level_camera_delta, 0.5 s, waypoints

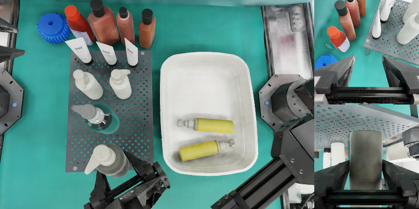R -64 466 -40, -43 64 64, -86 -7 -50, 51. L -270 414 206, 68 68 27, 36 0 -93, 46. Camera 691, 5 98 18, 100 -5 0

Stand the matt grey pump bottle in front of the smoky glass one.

R484510512514499501459 L500500500500500500501
